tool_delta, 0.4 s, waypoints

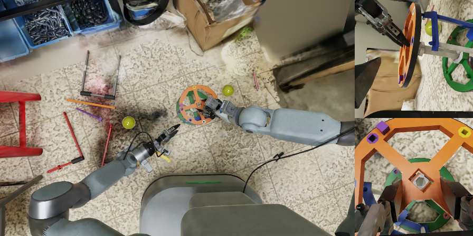R 192 936 106, -49 83 27, 49 0 87, 46. L 91 942 -3, 81 17 56, 0 96 -29, 100. Camera 1105, 9 100 5, 100 -9 0

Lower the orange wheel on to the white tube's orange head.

R497500505500500500454 L500500500500500500499
